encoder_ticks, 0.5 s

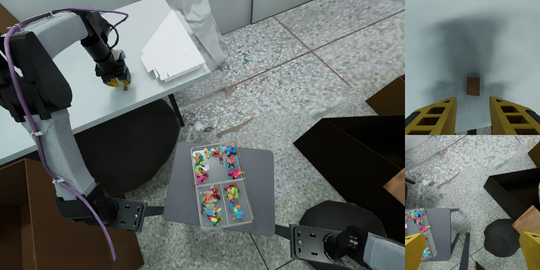R joints -12 77 98 -83 -5 -11, 278 -355 316, 49 -2 -87, 0 -100 2, 93. L joints 11 136 114 -69 0 -2, 445 402 32, -2 0 -100, 23 -97 0, 29. Camera 51 0 561, 37 11 -92, 13 -99 -7
1911,2923,3168,1107,1992,1923,93,2179,3594,3340,1267,2045,2030,29

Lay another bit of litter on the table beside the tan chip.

1911,2923,3168,1107,1992,1923,93,2078,3467,3189,1296,2045,2083,30
